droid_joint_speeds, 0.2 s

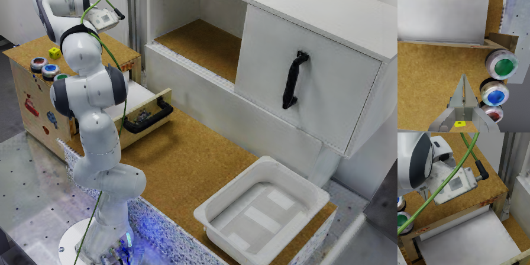R joints 28 -9 30 -96 5 89 11, 248 445 326, 0 2 -100, -100 -4 0, 0. Camera -614 -856 1267, 59 47 -66, 66 -75 6

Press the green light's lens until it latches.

[0.10, -0.16, 0.12, -0.10, 0.07, -0.06, 0.24, 1.00]
